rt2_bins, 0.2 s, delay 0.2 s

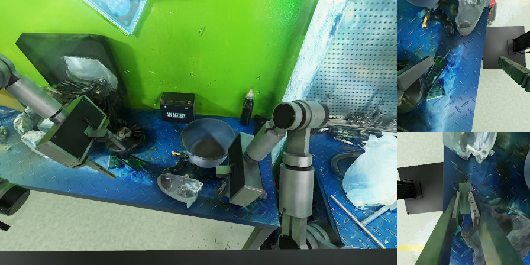R 408 -71 66, 2 30 -95, 100 -9 -1, 13. L 462 228 147, -1 -43 -90, -100 3 -1, 92. Base. Head 0 46. Camera 142 -2 583, 70 0 -71, -1 -100 0

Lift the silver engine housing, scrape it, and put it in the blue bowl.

0 131 128 142 155 125 129 255 128 128 128 128 128 128 0 128 128 128 128 128
